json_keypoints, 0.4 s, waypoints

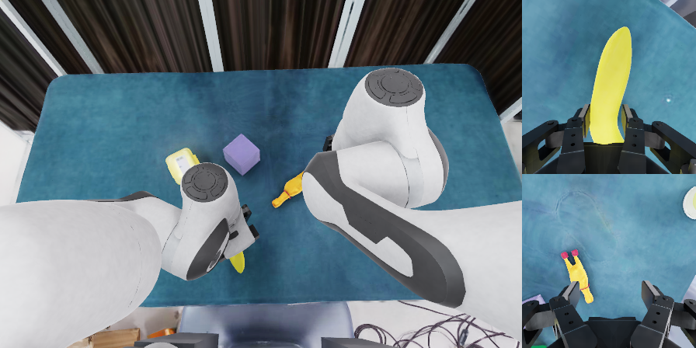R 401 -132 197, 1 0 -100, -92 -40 -1, 70. L 314 115 68, -1 0 -100, -57 82 1, 35. Camera 135 20 860, 39 2 -92, 3 -100 -1
{"right": {"points": [399.7, -131.5, 317.1, 442.9, -113.6, 197.7, 360.0, -149.5, 196.5]}, "left": {"points": [315.2, 114.0, 188.2, 298.9, 137.3, 68.4, 330.1, 91.8, 68.0]}}

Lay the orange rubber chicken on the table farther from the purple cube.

{"right": {"points": [432.7, -89.2, 265.3, 470.0, -64.7, 145.2, 393.8, -112.6, 145.4]}, "left": {"points": [307.4, 147.0, 180.4, 302.3, 154.7, 60.4, 313.5, 138.1, 60.5]}}
